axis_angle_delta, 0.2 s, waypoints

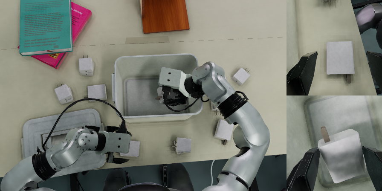R 319 -77 89, 6 56 -83, 97 -21 -8, 55. L 168 48 66, -8 -67 -74, -99 16 -3, 66. Camera 78 7 918, 28 -1 -96, -5 -100 0

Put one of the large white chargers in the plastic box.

right position: -0.1 0.5 -0.4; rotation: 0.42 -0.71 0.57 0.7; gripper: 3.4
left position: 0.0 0.0 0.0; rotation: -0.56 0.66 -0.49 0.1; gripper: 6.7
